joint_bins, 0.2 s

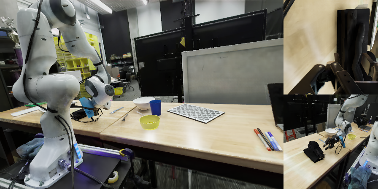R joints 16 4 -16 -160 101 123 -72, 379 179 56, 27 83 -49, 16 47 87, 45. Camera -385 -563 358, 91 36 -22, 34 -93 -12

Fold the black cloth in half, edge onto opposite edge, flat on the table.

128 128 128 128 128 128 128 126
